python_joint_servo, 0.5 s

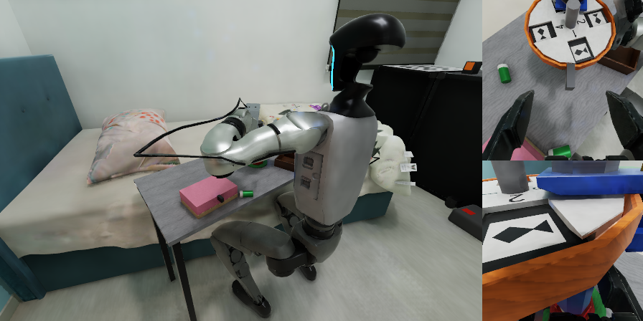R joints -20 -36 23 -1 29 5 18, 353 -32 181, 73 68 -6, 68 -73 2, 40. L joints -26 73 -12 -46 -96 47 16, 247 71 259, 54 -57 -62, -72 -69 0, 79. Camera -272 501 563, 70 -51 -49, -59 -81 0
right.servo_j([-0.341, -0.621, 0.400, -0.017, 0.501, 0.079, 0.308])
right.gripper.move(0.040)
left.servo_j([-0.446, 1.267, -0.205, -0.798, -1.680, 0.827, 0.271])
left.gripper.move(0.079)

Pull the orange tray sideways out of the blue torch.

right.gripper.move(0.000)
left.servo_j([-0.681, 1.085, -0.452, -0.666, -1.640, 0.884, 0.383])
